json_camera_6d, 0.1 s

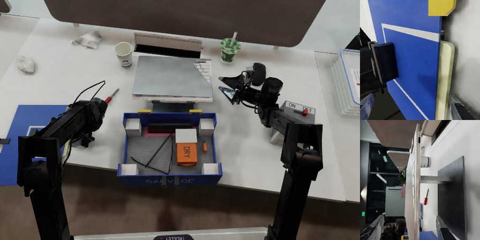R 159 -138 917, -85 -41 33, 10 49 87, 55. L -434 67 869, -82 31 49, 58 39 72, 85. Camera 850, 4 -49 -87
{"right": {"position": [0.159, -0.138, 0.917], "rotation": [0.519, -0.767, 0.377, 0.099, 0.492, 0.865], "gripper": 0.055}, "left": {"position": [-0.434, 0.067, 0.869], "rotation": [-0.031, -0.868, 0.496, 0.575, 0.390, 0.719], "gripper": 0.085}}

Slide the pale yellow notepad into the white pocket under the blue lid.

{"right": {"position": [0.159, -0.138, 0.917], "rotation": [0.519, -0.767, 0.376, 0.100, 0.491, 0.865], "gripper": 0.055}, "left": {"position": [-0.444, 0.064, 0.868], "rotation": [-0.028, -0.870, 0.492, 0.564, 0.393, 0.726], "gripper": 0.085}}
